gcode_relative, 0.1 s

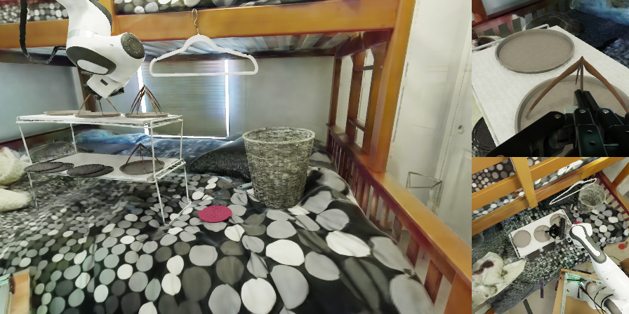R 539 -391 535, 90 17 -39, 13 -98 -14, 4. Camera -498 -238 587, 77 -56 -31, -60 -80 -2

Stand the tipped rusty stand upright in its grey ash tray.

G91 G1 X0.1 Y0.2 Z-0.8 A0.0 B0.0 C0.0 S0.2
